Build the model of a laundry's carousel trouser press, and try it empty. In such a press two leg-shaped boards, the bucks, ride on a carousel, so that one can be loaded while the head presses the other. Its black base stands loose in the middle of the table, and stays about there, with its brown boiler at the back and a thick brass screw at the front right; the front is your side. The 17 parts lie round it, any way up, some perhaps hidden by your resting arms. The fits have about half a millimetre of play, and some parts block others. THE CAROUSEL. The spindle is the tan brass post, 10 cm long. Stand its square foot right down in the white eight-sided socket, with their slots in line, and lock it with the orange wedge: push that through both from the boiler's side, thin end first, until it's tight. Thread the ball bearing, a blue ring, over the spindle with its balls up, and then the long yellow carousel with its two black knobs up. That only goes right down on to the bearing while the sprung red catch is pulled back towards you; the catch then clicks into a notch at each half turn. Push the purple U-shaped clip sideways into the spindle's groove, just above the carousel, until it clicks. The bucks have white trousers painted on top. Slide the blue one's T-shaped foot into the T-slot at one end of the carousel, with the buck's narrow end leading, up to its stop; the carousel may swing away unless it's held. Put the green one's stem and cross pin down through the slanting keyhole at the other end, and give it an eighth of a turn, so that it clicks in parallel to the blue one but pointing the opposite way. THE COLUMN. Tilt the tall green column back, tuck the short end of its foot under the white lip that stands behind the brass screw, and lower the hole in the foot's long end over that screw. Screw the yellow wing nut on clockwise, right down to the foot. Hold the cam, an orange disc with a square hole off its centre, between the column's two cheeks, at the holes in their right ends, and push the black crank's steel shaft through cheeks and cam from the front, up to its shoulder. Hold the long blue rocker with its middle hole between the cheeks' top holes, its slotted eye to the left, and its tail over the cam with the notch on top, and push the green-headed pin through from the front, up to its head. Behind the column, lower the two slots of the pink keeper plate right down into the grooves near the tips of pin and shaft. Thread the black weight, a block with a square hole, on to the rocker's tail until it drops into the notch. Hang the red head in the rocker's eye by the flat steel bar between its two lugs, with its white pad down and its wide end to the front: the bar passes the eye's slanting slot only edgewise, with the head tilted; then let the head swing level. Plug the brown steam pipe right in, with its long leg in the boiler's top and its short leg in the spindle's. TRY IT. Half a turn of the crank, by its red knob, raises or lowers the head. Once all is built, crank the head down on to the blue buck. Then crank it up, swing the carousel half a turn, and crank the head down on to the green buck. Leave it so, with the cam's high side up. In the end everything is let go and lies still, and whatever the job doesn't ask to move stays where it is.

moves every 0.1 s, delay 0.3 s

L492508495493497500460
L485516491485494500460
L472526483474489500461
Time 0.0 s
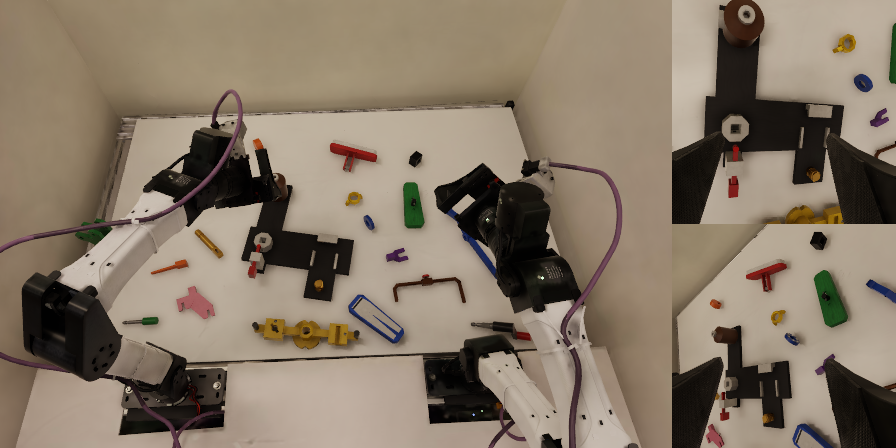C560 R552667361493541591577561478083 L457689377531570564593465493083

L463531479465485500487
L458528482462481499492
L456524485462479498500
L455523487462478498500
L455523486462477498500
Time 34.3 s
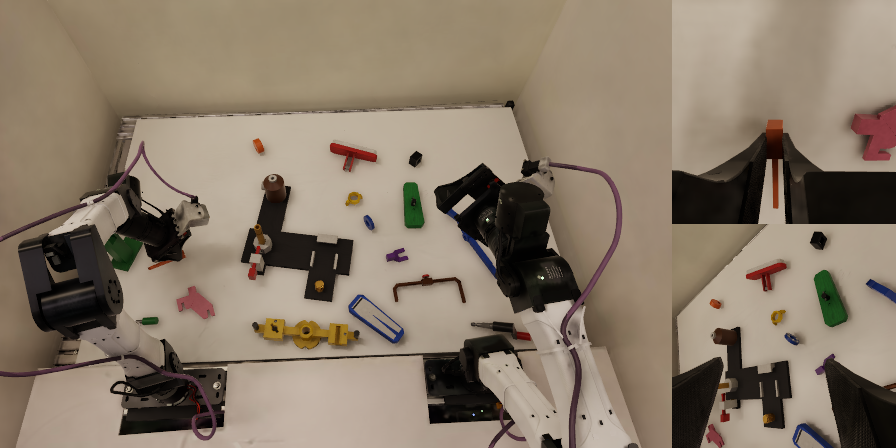C560 R552667361493541591577561478083 L406724363537591517552495415011

L539487557505451509490
L545483558510452506490
L549482557513453503490
L553482552515456499490
L556482549517460497490
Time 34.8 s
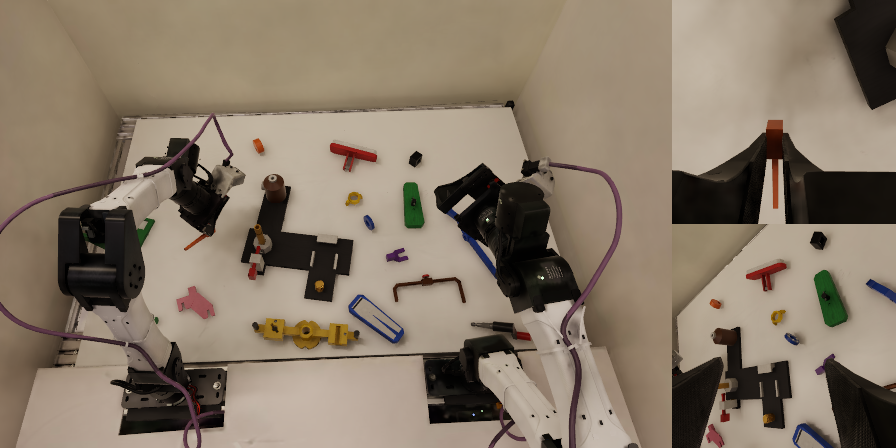C560 R552667361493541591577561478083 L425723378518596521583496445012

L556480547518468494490
L555477547520476493490
L539487538517482495490
L523497529513487497490
L507504519509490499490
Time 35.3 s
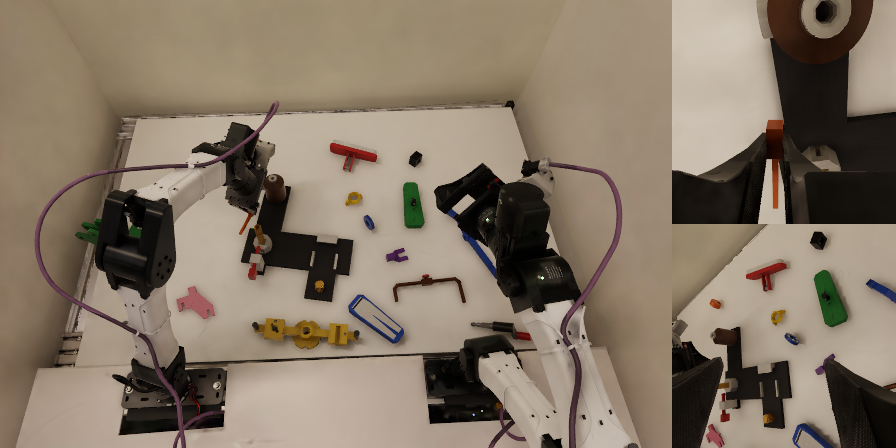C560 R552667361493541591577561478083 L450722390511593535597498476012

L498507515506492501490
L494503513506493501490
L494500512505494502490
L494497512506494502490
L495495513506495502490
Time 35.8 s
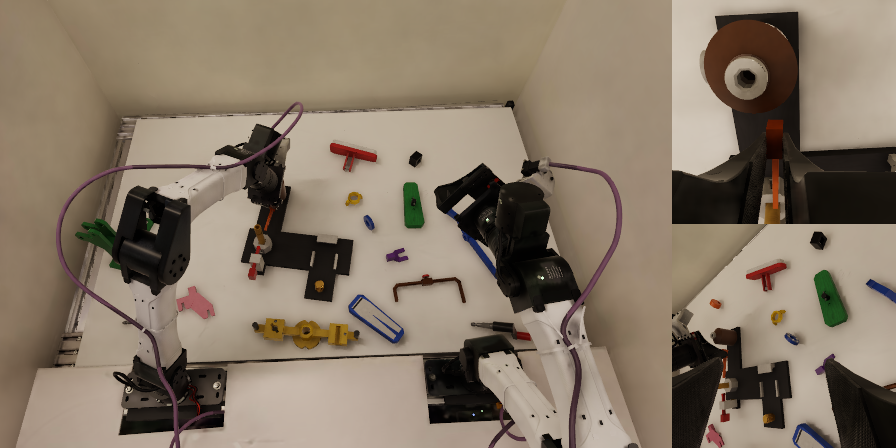C560 R552667361493541591577561478083 L457725393511591540598496482012

L495495513506495501490
L495495512506495501490
L496495511505496501490
L496496508504497501490
L497497505
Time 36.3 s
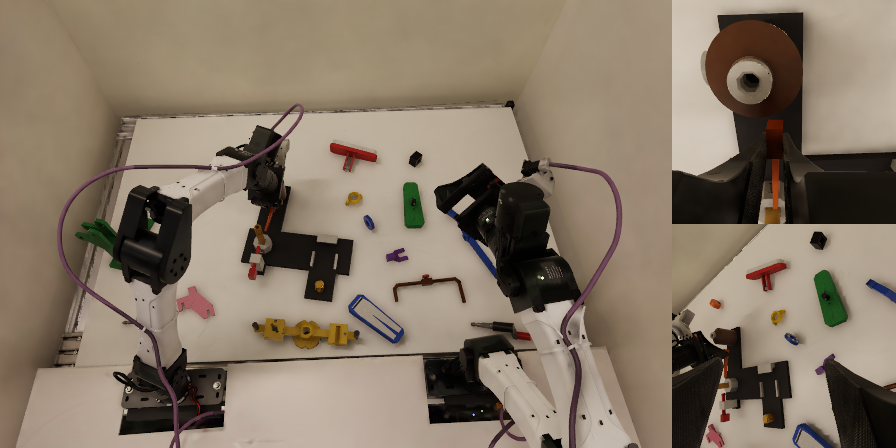C560 R552667361493541591577561478083 L457725394510590542599497484012

L498498503
L498499501
L499499500
hold
hold
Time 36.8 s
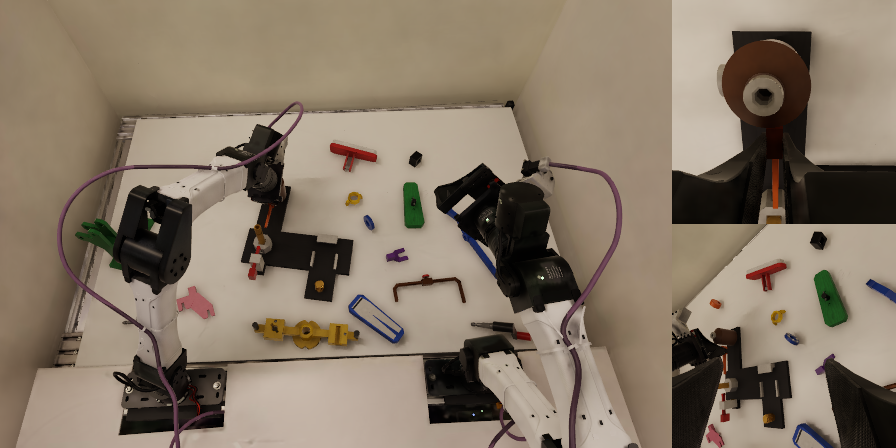C560 R552667361493541591577561478083 L456725396507589545599499486012

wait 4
L498503497500500502490
L496507495500499503490
L496511495500499503490
L499510498
L502505502
L503504503
L503506502
L502508500
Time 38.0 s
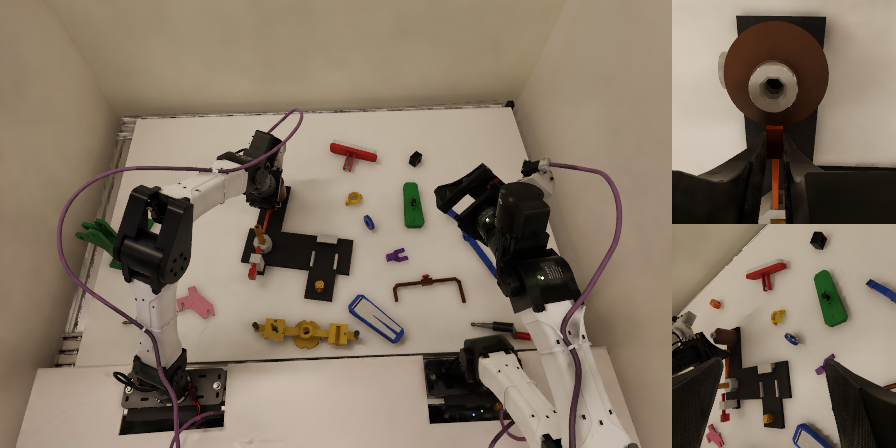C560 R552667361493541591577561478083 L454728394505590544599501487012

L502507499
L502506498
L502505498
L503503498
L503501498
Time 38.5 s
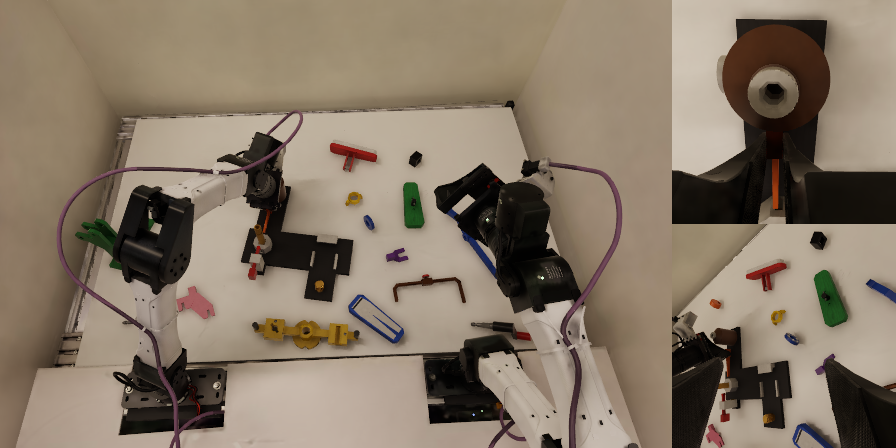C560 R552667361493541591577561478083 L454729394505589545599501487012

L503500499
L503499499
L504498500
L504498500
L504498500
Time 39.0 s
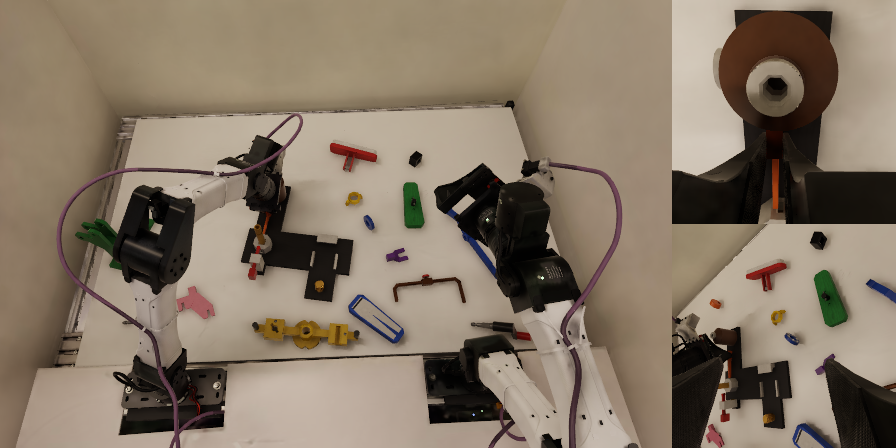C560 R552667361493541591577561478083 L454731394505590544599501487012

L503498500
L503498500
L502497500
L503498500
L502498500
L502498500
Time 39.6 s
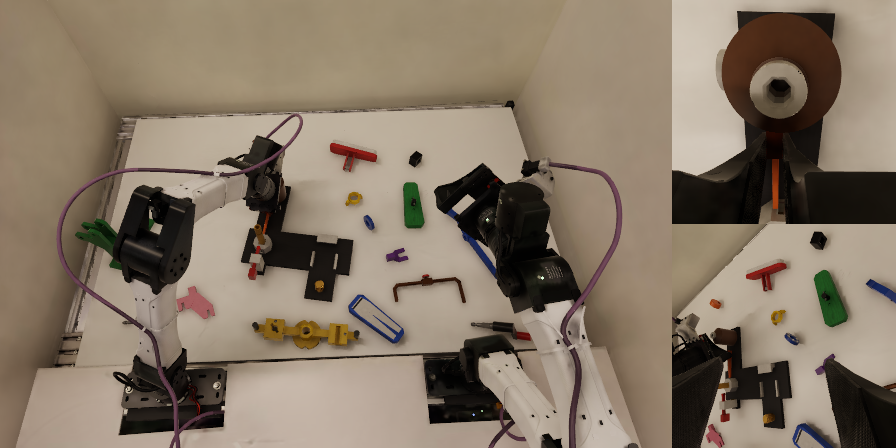C560 R552667361493541591577561478083 L454731394504589545599502488012

L501498500
L500498500
hold
hold
hold
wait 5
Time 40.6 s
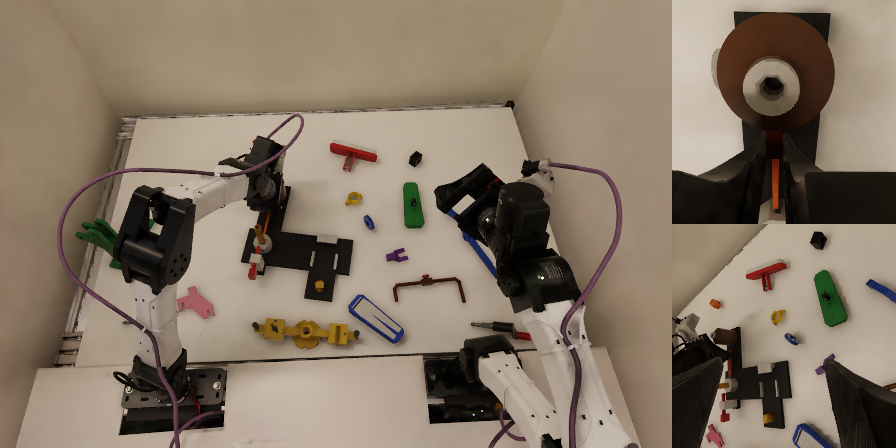C560 R552667361493541591577561478083 L454730394504589545599502488012

hold
L501500501
L503500502
L503500503
L503500504
L503500504
L503500505
L502500505
L501500506
L501500506
L501500506
L501500506
L502500506
L502501505
L501504502
L499508498
L498508496497500502490
